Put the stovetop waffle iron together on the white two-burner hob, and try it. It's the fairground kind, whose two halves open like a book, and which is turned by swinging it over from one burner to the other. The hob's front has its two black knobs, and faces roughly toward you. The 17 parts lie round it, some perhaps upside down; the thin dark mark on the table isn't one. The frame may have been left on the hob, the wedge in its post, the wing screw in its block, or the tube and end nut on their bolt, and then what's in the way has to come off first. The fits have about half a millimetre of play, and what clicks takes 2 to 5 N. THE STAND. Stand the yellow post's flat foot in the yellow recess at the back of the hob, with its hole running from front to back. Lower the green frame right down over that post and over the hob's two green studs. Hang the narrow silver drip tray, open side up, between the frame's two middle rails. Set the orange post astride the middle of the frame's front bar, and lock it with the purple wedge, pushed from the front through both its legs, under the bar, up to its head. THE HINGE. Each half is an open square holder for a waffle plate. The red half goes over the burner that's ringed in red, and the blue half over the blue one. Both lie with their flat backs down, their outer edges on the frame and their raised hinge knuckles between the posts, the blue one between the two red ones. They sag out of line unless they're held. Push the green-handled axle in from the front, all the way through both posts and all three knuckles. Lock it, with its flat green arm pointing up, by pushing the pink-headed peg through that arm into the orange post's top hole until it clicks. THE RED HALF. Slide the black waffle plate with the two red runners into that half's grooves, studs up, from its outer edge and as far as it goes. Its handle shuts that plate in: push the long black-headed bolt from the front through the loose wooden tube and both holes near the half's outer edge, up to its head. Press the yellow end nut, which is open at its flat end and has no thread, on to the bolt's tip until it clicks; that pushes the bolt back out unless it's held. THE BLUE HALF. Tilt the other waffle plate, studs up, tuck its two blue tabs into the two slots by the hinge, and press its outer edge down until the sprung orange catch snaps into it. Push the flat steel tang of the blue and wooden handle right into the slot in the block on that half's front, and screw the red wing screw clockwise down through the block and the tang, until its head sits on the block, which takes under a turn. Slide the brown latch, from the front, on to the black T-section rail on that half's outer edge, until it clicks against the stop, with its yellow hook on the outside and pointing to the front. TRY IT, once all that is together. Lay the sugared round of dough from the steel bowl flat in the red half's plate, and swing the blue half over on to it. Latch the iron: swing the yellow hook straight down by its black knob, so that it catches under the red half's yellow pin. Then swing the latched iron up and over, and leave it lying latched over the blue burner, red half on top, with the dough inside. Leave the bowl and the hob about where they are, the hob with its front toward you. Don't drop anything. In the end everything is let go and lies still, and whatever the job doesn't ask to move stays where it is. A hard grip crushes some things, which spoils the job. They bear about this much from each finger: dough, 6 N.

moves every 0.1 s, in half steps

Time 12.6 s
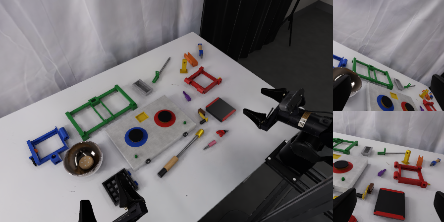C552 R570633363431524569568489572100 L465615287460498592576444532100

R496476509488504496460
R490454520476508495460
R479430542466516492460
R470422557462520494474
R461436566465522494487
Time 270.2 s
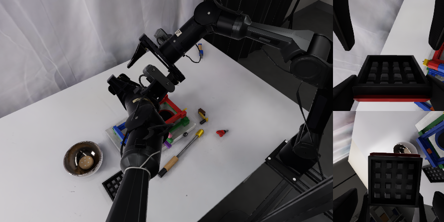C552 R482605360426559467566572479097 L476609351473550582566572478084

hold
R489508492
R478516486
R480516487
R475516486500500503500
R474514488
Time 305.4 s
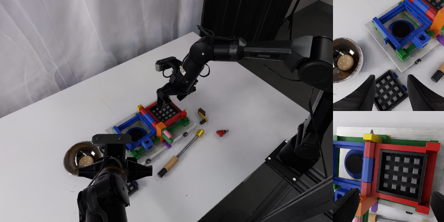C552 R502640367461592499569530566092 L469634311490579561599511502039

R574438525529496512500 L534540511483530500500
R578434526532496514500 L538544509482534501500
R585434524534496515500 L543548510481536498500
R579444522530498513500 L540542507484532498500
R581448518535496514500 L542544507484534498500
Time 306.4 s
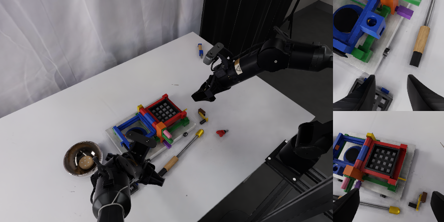C552 R527622365441577525555515582092 L482652315514589544590507457039

R569478512530498510500 L541536498491530496500
R564484511528500509500 L540534497491528496500
R564486508528500509500 L538534496491528496500
R557488510525500506500 L534528495492524494500
R543490512519502504500 L525518496494518495500
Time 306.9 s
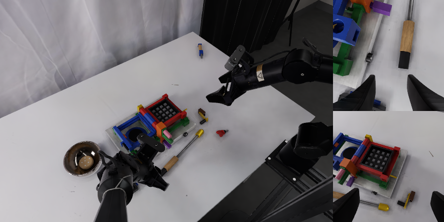C552 R536620364435568533551507586092 L487658315521590537582504443039

R538492513518502503500 L524516495495516496500
R536494512516504502500 L525516494495514496500
R537494510516504502500 L525516494494514495500
R537496510516504502500 L523516492494514495500
R534496511515504504500 L523516492495514496500
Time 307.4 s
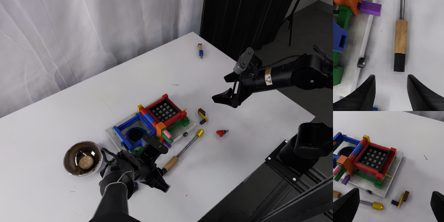C552 R540620363433564537550502587092 L490661315525591534577503437039

R533496510513504502500 L525516494496514495500
R529496512510504503500 L522512494496512495500
R524496511509504502500 L516508492496508495500
R520496510507504500500 L513504492495504496500
R519496512504506501500 L513502492495504496500
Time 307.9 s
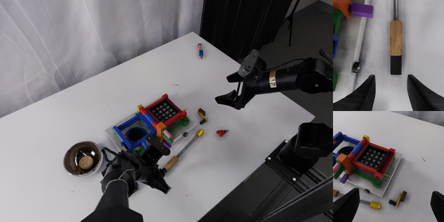C552 R542620363431562539548499588092 L491663316527591533574502433039

R518496513504506501500 L512502491495502496500
R517496510504506501500 L512502491495502496500
R513498510 L510502493
R510500507 L506502495
R506500505 L502502497
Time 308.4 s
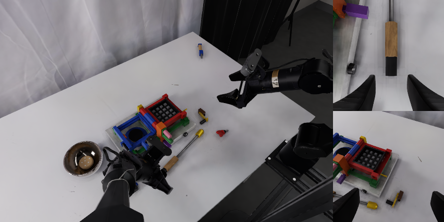C552 R544619364432560541550498587092 L493663315528591531574500433039

R503500502
hold
hold
hold
hold
L504516505
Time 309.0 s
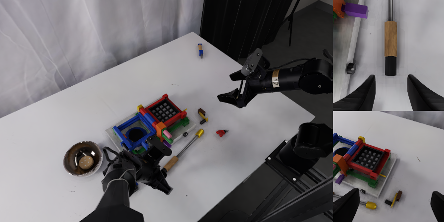C552 R544619364432560542551497586092 L493663314529591530574499433039

L507528510
L506528512
L504526515
L502522514
L502522511
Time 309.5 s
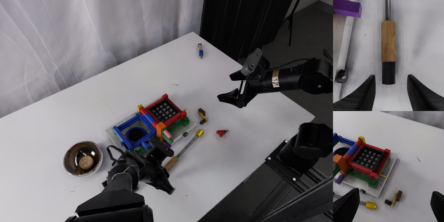C552 R544619364432560542551497586092 L495668316530591529573497432039

L500514507
L500514507
L499516504
L501518506
L501518506
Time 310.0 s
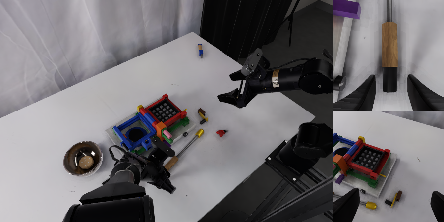C552 R544619364432560542551497586092 L496671317530591529573498432039

L499514504
L497508500
L496504499
L496504499
L496504499
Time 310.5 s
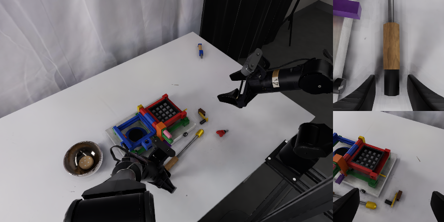C552 R544619364432560542551497586092 L496672318530591530573499432039

L496504499
L497504498
L498504496
hold
hold
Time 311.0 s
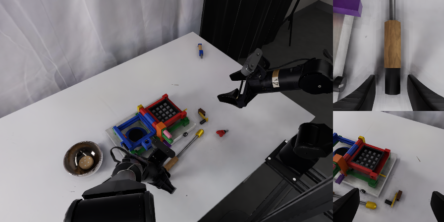C552 R544619364432560542551497586092 L495673318528591531574500433039

hold
hold
L500500500500502500468
L500498500500502500468
L500500500500502500483
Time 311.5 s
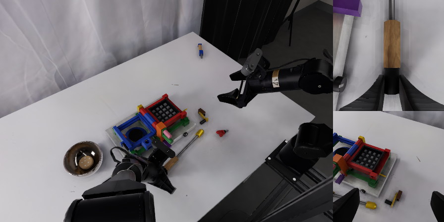C552 R544619364432560542551497586092 L495673318528591531574500433018

L500500500500500500491
L500498500500500500491
L500500500500500500491
L499484502
L497466500
L496454502
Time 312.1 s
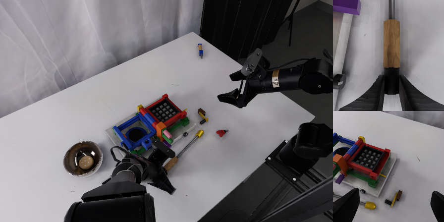C552 R544619364432560542551497586092 L495671317528591529573499432018

L496446505501498498490
L499454512
L498468513504496498490
L498478513
L498480513506498499490
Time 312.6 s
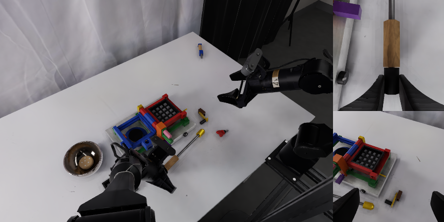C552 R544619364432560542551497586092 L495668316528592528573498432018

L498480513506498499490
L498480513506498499490
L499484512
L498492506
L499496502
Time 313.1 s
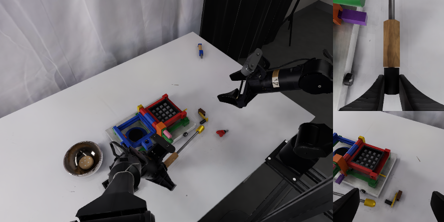C552 R544619364432560542551497586092 L495665318528591530574499433018

hold
hold
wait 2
R495488504508494493460 L505474506502502497490
R487478508517486488460 L509448512504502495490
R483470512522482484460 L510426517503496492490
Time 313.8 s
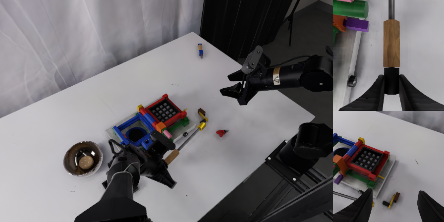C552 R543616365432560543548492587051 L496660319530590531573499432018

R482474514525480484477 L510416517500492490490
R483480512523482482489 L510414517498488489490
R488488509515488486500 L506444509499490492490
R487488510516488485500 L506444512498484489490
R485488514520484483500 L508436516499478484490
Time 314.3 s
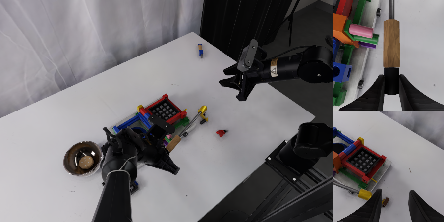C552 R541611367433560544537476590034 L497646322534588534578494438018

R483488512523484482500 L509432522500476483490
R481486516527480480500 L512424527501472478490
R478484519530480477500 L516424529500468473490
R482488514523484482500 L513444522500476477490
R481490516524482481500 L515444526501474476490
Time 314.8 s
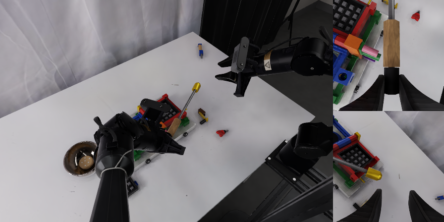C552 R537608371436561547523457587034 L500633326539583539586482453018

R480490517526480479500 L517440530502472471490
R474486521532476474500 L521432538501468466490
R473486522535476474500 L523428542502466461490
R472490524535476474500 L523428542500468460490
R472492524533476472500 L523432540500470457490
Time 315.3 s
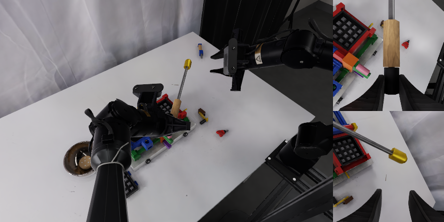C552 R533605375438561550501437578034 L504620333548574548588462471018

R470492523533476472500 L523434540500472457490
R470492523534476471500 L523438540498474456490
R470494520534476471500 L523444540498474456490
R469494522534476471500 L520450540496476455490
R467496520533476472500 L520464540498478453490
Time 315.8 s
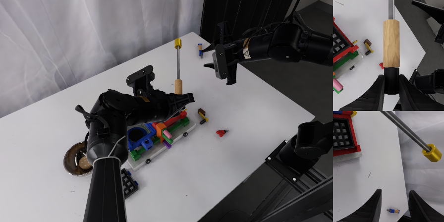C552 R527603380441560554476423559034 L508608339558559556577437487018

R467496520535476474500 L518476543498480453490
R467498520533476472500 L511518538498482459490
R466498519535474474500 L504558535498480466490
R473498512523482482500 L496560525497484480490
R472498511523482482500 L494562515499490492490
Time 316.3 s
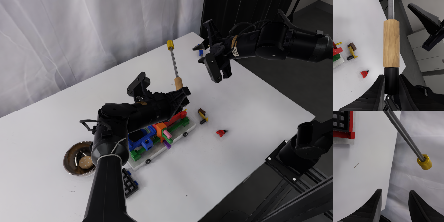C552 R522603384443559557455419538034 L511612344564546561560420496018

R468496513526480479500 L495560506500494500490
R462496517531476476500 L496548505
R461498516533474472500 L496534505
R461500516535474474500 L497518508
R459498514535474474500 L498512506
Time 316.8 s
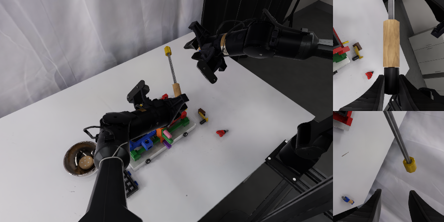C552 R516602387444557560437424513034 L510617344563546563561421497018

R458498513535474474500 L498512506
R459498512532476474500 L498512506
R468500509523482482500 L496510505
R472500507519484484500 L499508502
R474500505518486486500 L500504500
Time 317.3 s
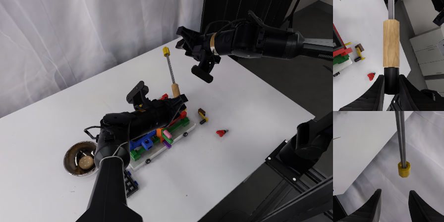C552 R511602389445554563425434491034 L509618345562546563561421498018

R474500505518486486500
R475502504516488489500
R476502505514488488500
R475502504515486486500
R478502503514486488500
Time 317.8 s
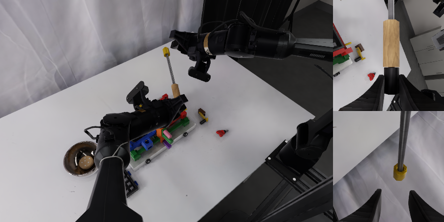C552 R508602391445553564421441481034 L509618345562546563561421498018

R483502500510490493500
R487500498505494496500
R490500497
R491502498
R493502500
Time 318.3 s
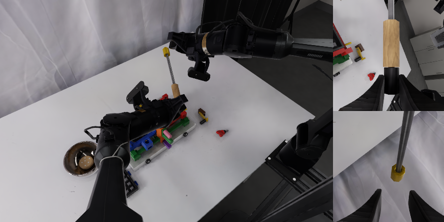C552 R506602391444552564420445475034 L509618345562546563561421498018

R493504500
R494502498
R494500498
R497500498
hold
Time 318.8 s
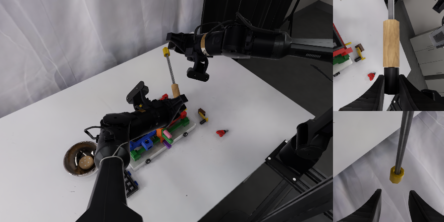C552 R506602391444552564420446474034 L509618345562546563561421498018

hold
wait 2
R493508510
R486514519499502502500
R479518524
R481514526
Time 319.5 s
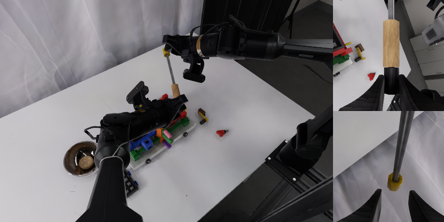C552 R502605392443553563420445474034 L509618345562546563561421498018

R489506522
R491504518
R494504518
R493506520
R493506520
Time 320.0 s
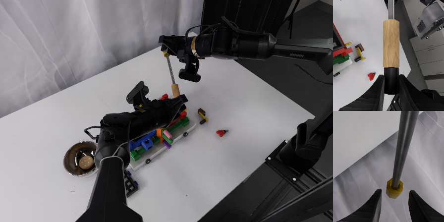C552 R500607395443553563420445474034 L509618345562546563561421498018

R493506520
R493504520
R496502515
R500500513
R503498510
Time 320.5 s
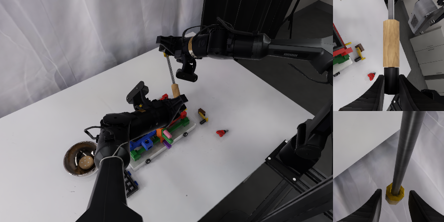C552 R498608396443553563420445474034 L509618345562546563561421498018

R504496508
R504496508
R504496508
R502498507
R502498504
hold
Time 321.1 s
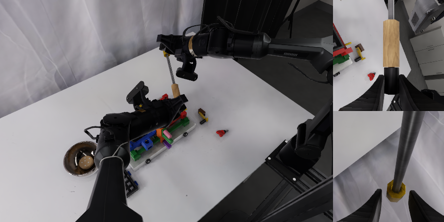C552 R499608397443552564421445475034 L509618345562546563561421498018

hold
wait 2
R500502500500500500474
R500502500500500500474
R500502500500500500487
R500500500500500500488
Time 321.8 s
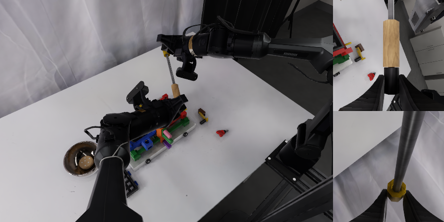C552 R499608397444552564421445475020 L509618345562546563561421498018

R500500500500500500488
R500500500500500500489
R499498504503502500490
R499496512504502501490
R498496513509504502490
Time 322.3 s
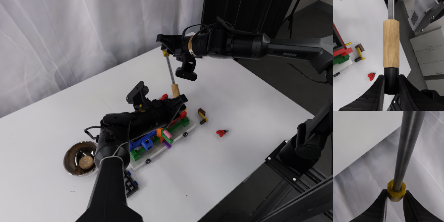C552 R498608398444551565421445475020 L509619345562546564561421498018

R496496515510506503490
R498494519508510503490
R500494517506512502490
R500496510503510502490
R502496511503504500490
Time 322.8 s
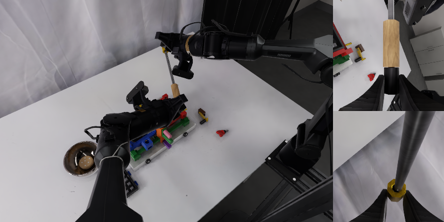C552 R498607402447547570420444477020 L509618345562546564561421498018

R502496511503498500490
R501494508507490498490
R498494506507484498490
R499498504496486495490
R502498501486490495490
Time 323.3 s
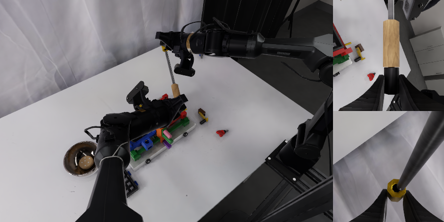C552 R498607404443547567421447470020 L509618345562546563561421498018

R500496500484498498490
R499496502487502500490
R503500502491504498490
R503504502494502498490
R504502501
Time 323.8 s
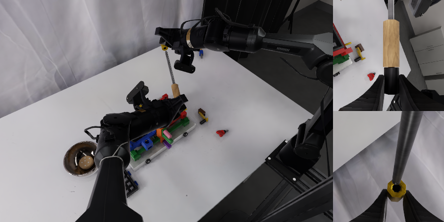C552 R497606404443551564421445474020 L509619345562546563561421498018

hold
hold
hold
R501498506
R499496512
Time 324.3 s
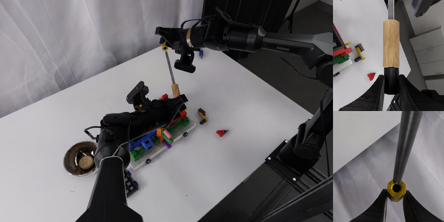C552 R497606404443552564421445475020 L509619345562546563561421498018

R498496516
R498498516
R498498516
R496498515
R498498509
